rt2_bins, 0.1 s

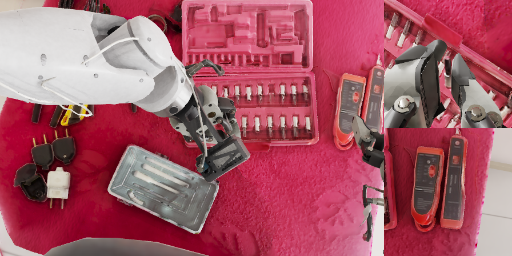R 450 -230 163, 80 15 -59, 18 -98 0, 121. L 370 -1 91, -9 -63 -77, -67 61 -42, 3. Camera 197 8 956, 19 6 -98, 29 -96 0

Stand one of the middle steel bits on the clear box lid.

0 128 128 128 128 128 128 0 118 133 130 119 136 133 255
